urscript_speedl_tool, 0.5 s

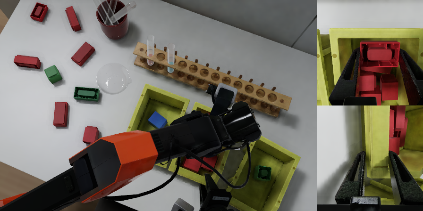R 111 893 66, -14 59 79, 25 -75 61, 27. L 132 852 204, 20 89 41, 92 -3 -39, 46. Camera 937, 0 96 28, 100 0 0

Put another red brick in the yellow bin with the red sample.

speedl(in_tool([0.000, 0.000, 0.000, 0.00, 0.00, 0.00]), a=5) # right
rq_move(218) # right
speedl(in_tool([-0.019, -0.005, 0.044, 0.02, -0.02, 0.03]), a=5) # left
rq_move(163) # left
